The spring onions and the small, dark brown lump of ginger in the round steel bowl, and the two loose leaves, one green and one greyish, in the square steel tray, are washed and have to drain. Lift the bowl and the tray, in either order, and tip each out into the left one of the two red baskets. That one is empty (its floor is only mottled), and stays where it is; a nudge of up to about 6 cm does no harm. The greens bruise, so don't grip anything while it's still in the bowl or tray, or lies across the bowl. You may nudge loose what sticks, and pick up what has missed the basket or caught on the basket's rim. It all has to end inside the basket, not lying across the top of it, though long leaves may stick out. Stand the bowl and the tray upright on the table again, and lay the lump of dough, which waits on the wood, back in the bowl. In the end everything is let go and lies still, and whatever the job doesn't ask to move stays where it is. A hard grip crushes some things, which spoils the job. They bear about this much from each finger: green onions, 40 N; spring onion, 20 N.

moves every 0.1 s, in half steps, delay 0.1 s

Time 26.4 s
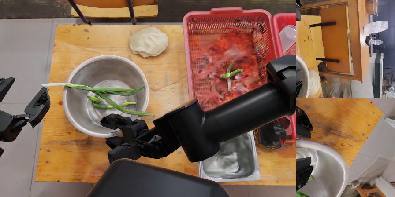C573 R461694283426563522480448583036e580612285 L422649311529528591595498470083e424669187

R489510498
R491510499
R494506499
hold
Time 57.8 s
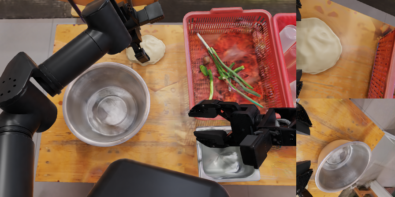C573 R525665283424563514472448581047e633612212 L494707363532594515528506404083e434629285

L506520501
L504518500
L504518500
L506518499
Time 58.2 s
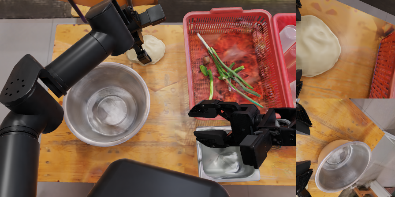C573 R525665283424563514472448581047e633612212 L495711364532594515528505404083e437630285

L506516499
L503516499
L503516499
L503516499
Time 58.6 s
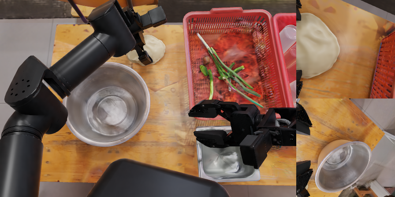C573 R525665283424563514472448581047e633612212 L496713364532594515528505404083e439631285

L503512499
L501508498
L499506497
L499504497
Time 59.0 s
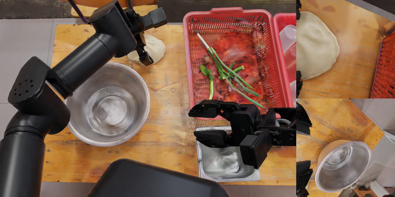C573 R525665283424563514472448581047e633612212 L496715364532594514528505404083e441632285

L499504497
hold
hold
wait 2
L500500500500498500460
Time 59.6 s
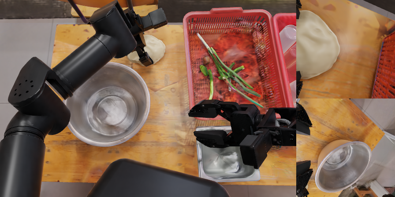C573 R525665283424563514472448581047e633612212 L496715364532594514528505404083e441632285

L502502501500498500460
L500502500500500500460
L500502500500500500460
L500504500500500500460
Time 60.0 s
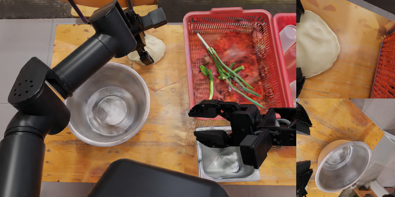C573 R525665283424563514472448581047e633612212 L496715364532594514529505404072e441632285

L500504500500500500460
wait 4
L499488497
L499472497
L499436494500502500490
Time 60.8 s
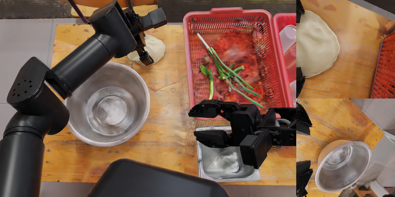C573 R525665283424563514472448581047e633612212 L496714364532594514529505404070e439631285

L499402494502504501490
L495382492503506499490
L492380486503508499490
L485400474503506499490
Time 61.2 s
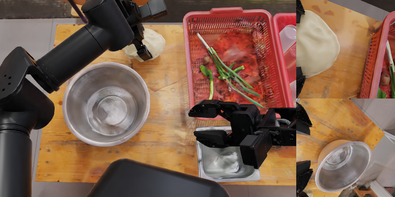C573 R525665283424563514472448581047e633612212 L495696360532594512525504403070e432625286

L480420464503506499490
L475448449500508500490
L471462444501508498490
L472472443501508498490
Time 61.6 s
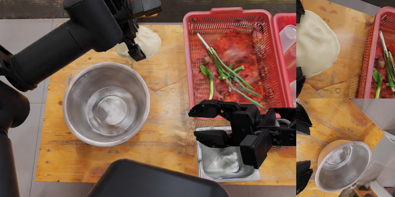C573 R525665283424563514472448581047e633612212 L490683352532594511520505402070e420620285

L470482442500508500490
L471492437500508500490
L469496436500506500490
L466496437500506500490
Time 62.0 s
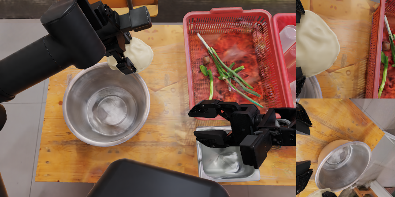C573 R525665283424563514472448581047e633612212 L484681339533594510515505401070e409620279

L468494438501508498490
L468494438501506498490
L468498438500506500490
L469500436500508500490
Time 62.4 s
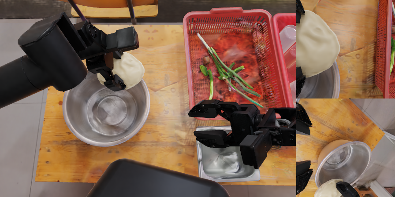C573 R525665283424563514472448581047e633612212 L477680325534594508510505401069e398621271

L468500438500506500490
L471518444500506500490
L474534451
L477542450500504500490
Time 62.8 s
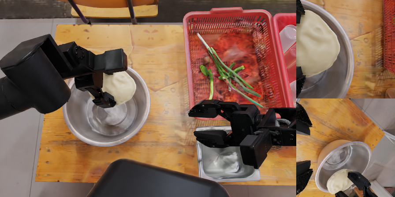C573 R525665283424563514472448581047e633612212 L471683313534594507505505400069e389622263

L484552464
L491564480
L492570486
L493568489
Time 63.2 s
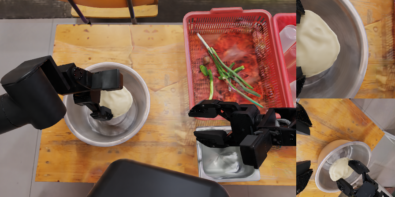C573 R525665283424563514472448581047e633612212 L468694307534594506503506400069e385625256

L494560491
L496548495
L498538496
L498530499
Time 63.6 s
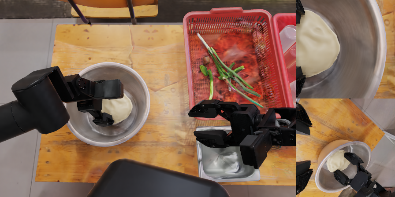C573 R525665283424563514472448581047e633612212 L467706306534594506504505400069e385629254

L501518498
L502514501
L502514501
L502514501
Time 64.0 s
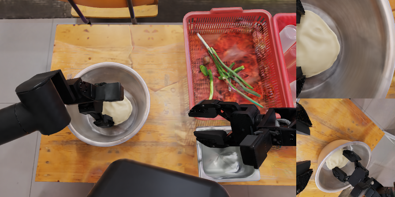C573 R525665283424563514472448581047e633612212 L467710305534594506504505400069e385630253

L502512501
L502512501
L502512501
L502510501
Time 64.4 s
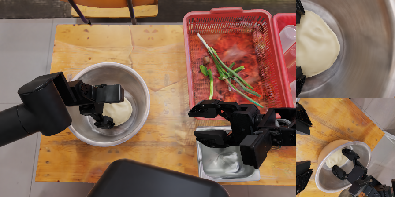C573 R525665283424563514472448581047e633612212 L466713305534594506504505400069e386631252

L501506503
hold
hold
hold
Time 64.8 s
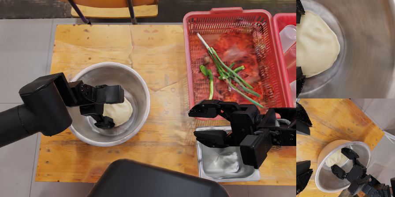C573 R525665283424563514472448581047e633612212 L466714305534594506504505400069e386632252

hold
L502500501500502500515
L502500501500502500515
L497492501500500500512
L496482500500500500506
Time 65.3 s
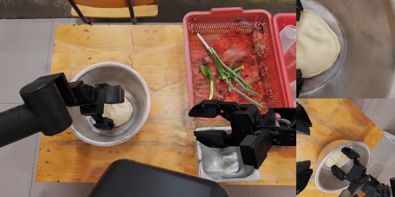C573 R525665283424563514472448581047e633612212 L467714305534594506503505400079e385631252

L485452498
L477426495
L482400503
L491386504
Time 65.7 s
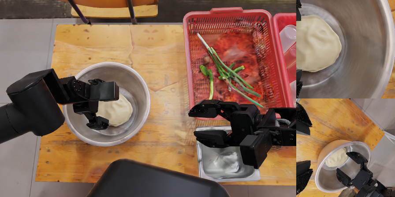C573 R525665283424563514472448581047e633612212 L464703304534594505503504400083e383627251

L499382506
L500388507
L502414504
L502436504
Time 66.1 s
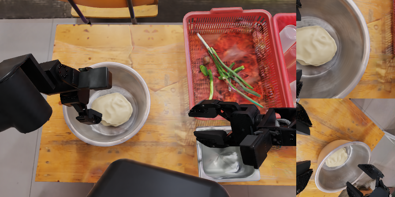C573 R525665283424563514472448581047e633612212 L463682305534594505503504400083e381619253

L503468499
L502488501
hold
hold
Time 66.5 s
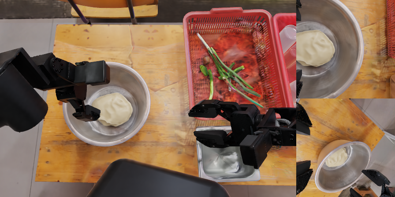C573 R525665283424563514472448581047e633612212 L463676305534594506503505400083e382617254

hold
hold
hold
hold
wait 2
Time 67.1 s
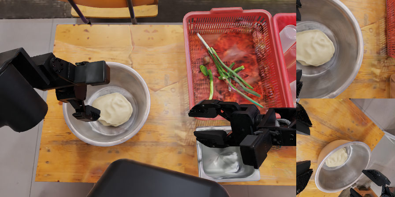C573 R525665283424563514472448581047e633612212 L463676305534594506503505400083e382617254

hold
hold
hold
hold
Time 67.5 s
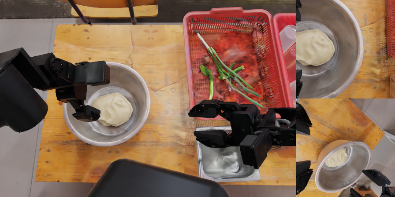C573 R525665283424563514472448581047e633612212 L463676305534594506503505400083e382617254

hold
hold
hold
hold
